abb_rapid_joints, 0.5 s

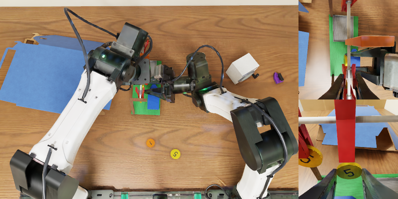R joints 21 114 57 23 -61 -31, 361 43 108, 6 96 -28, 100 -6 -2, 33. L joints -27 98 94 -62 2 -26, 360 66 206, 34 -20 -92, -4 -98 20, 16. Camera 53 36 883, 32 0 -95, 0 -100 0
T_ROB_R: MoveAbsJ [21.3,113.9,57.3,22.6,-61.3,-30.8], vmax, fine, tool0;
T_ROB_R: g_MoveTo 32.9;
T_ROB_L: MoveAbsJ [-27.2,97.7,94.0,-61.8,2.5,-25.9], vmax, fine, tool0;
T_ROB_L: g_MoveTo 16.0;

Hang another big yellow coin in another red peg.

T_ROB_R: MoveAbsJ [21.3,113.0,56.8,22.9,-62.1,-30.5], vmax, fine, tool0;
T_ROB_R: g_MoveTo 27.2;
T_ROB_L: g_MoveTo 11.2;
